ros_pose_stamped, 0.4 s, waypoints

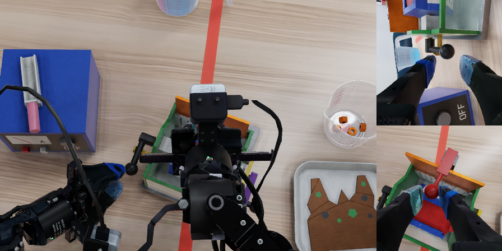R 323 -6 138, 69 12 -72, 16 -99 -1, 17. L 256 107 71, 66 -61 -44, -47 11 -87, 28. Camera 57 -20 913, 33 4 -94, 13 -99 0
right_pose: {position: {x: 0.3233, y: -0.0058, z: 0.1377}, orientation: {x: -0.924, y: -0.072, z: -0.375, w: 0.037}}
right_gripper: {position: 0.0174}
left_pose: {position: {x: 0.2557, y: 0.1067, z: 0.0713}, orientation: {x: -0.430, y: 0.731, z: -0.508, w: 0.152}}
left_gripper: {position: 0.0282}

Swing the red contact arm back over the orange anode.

right_pose: {position: {x: 0.3094, y: -0.0140, z: 0.1543}, orientation: {x: -0.921, y: -0.089, z: -0.379, w: 0.032}}
right_gripper: {position: 0.0320}
left_pose: {position: {x: 0.2550, y: 0.1047, z: 0.0735}, orientation: {x: -0.430, y: 0.732, z: -0.506, w: 0.154}}
left_gripper: {position: 0.0277}
